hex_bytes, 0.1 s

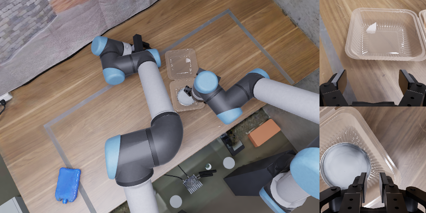R 160 1177 392, 3 99 12, 90 3 -44, 17. L -21 1186 580, 75 65 11, 15 0 -99, 66. Camera 1252, 0 96 29, 100 0 0

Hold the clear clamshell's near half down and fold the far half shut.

7F482980382E878758AFE7F27FE8218047F48007EB
